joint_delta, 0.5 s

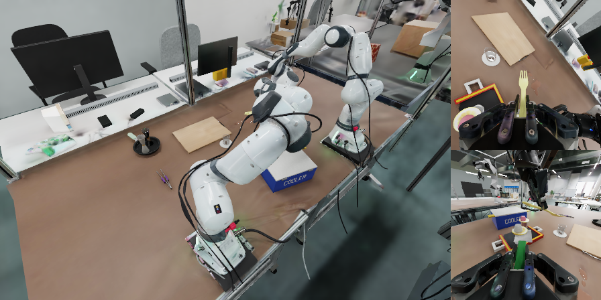R joints -14 31 19 -118 45 99 -151, 400 -275 125, -55 76 -34, 80 60 4, 20. L joints -111 47 55 -94 -16 140 -109, 375 -131 202, 53 -3 -85, 62 -66 42, 15. Camera -352 753 964, 55 -46 -70, -64 -77 0

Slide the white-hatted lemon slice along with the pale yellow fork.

R484490519481485521512480 L505553483598493466437485
